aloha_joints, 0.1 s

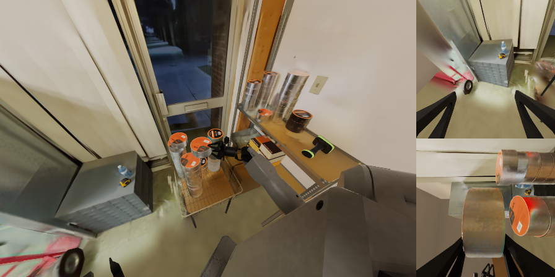R joints 23 -12 -28 118 -122 -44 -18, 464 -365 89, 90 44 -3, -3 0 -100, 52. L joints -30 15 0 -133 -4 35 0, 444 249 37, 93 0 -38, -11 -95 -28, 89. Torso joints -135. Base. Head -51 43. Camera 180 -6 601, 47 -56 -68, -77 -63 -1
[-0.525, 0.256, -0.001, -2.318, -0.072, 0.617, 0.003, 0.99, 0.402, -0.204, -0.493, 2.058, -2.136, -0.769, -0.308, 0.58, -0.135, 0.000, 0.000, 0.000, -0.882, 0.756]

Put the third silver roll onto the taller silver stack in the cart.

[-0.525, 0.256, -0.001, -2.318, -0.072, 0.617, 0.003, 0.99, 0.413, -0.256, -0.412, 2.055, -2.091, -0.721, -0.254, 0.12, -0.135, 0.000, 0.000, 0.000, -0.881, 0.757]
